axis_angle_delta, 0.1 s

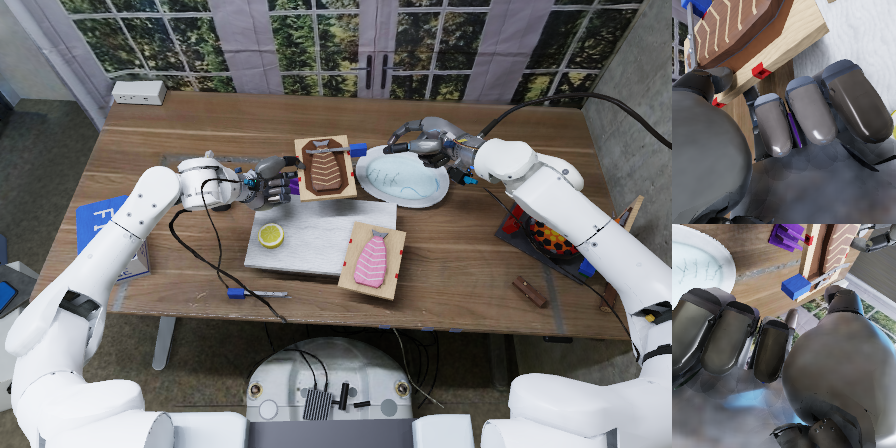R 595 -134 277, 1 83 -56, -82 33 47, 35, tips -58 -137 237, -56 -182 236, -25 -143 134, -4 -144 128, 9 -151 122. L 604 55 195, 27 -96 -9, -3 9 -100, 8, tips -76 150 218, -74 165 219, -40 140 131, -21 144 128, -4 149 121. Camera -2 -2 986, 50 -2 -86, -1 -100 1

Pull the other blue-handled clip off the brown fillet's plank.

right position: 0.6 1.0 0.4; rotation: -0.60 -0.60 0.54 9.3; gripper: 3.8; thumb: 0.0 0.0 0.0; index: 0.0 0.0 0.0
left position: 0.0 0.0 0.0; gripper: 0.0; index: 0.0 0.1 0.0; ring: 0.0 0.0 0.0; little: 0.0 0.0 0.0
